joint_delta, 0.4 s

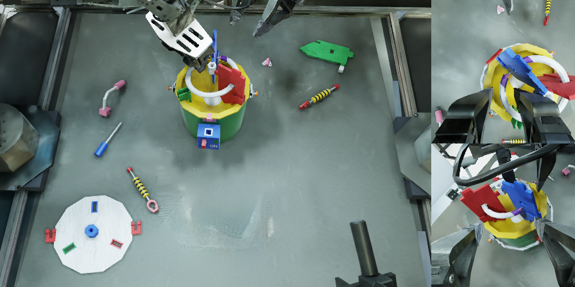R joints -47 21 -4 65 89 -87, 175 -34 229, -71 57 -41, 70 62 -34, 63. L joints 18 3 12 0 57 -27, 129 62 174, 10 -31 -95, -73 -67 14, 31. Camera -374 3 836, 44 2 -90, 3 -100 -1

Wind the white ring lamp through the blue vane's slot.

R500500500500500500501 L501498504500493498469
